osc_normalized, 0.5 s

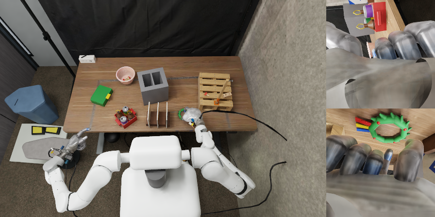R 422 -199 66, 25 39 -89, -91 41 -8, 34, tips -49 -148 219, -51 -202 220, -19 -163 137, 2 -167 131, 22 -172 125. L 272 461 130, 23 -97 7, 75 13 -65, 91, tips -53 115 214, -58 226 214, -11 152 136, 10 155 132, 31 158 127. Camera -188 -30 1350, 46 -1 -89, -4 -100 -1

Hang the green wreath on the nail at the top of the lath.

[-0.002, 0.027, -0.132, 0.056, 0.034, -0.021, 0.30, 0.000, 0.000, 0.000, 0.000, 0.000, 0.000, 0.000, 0.000, 0.000, 0.000, 0.000, 0.000, 0.000, 0.000, 0.000, 0.000, 0.000, 0.000, 0.000, 0.000, 0.000, -0.89, 0.000, 0.000, 0.000, 0.000, 0.000, 0.000, 0.000, 0.000, 0.000, 0.000, 0.000, 0.000, 0.000, 0.000, 0.000]
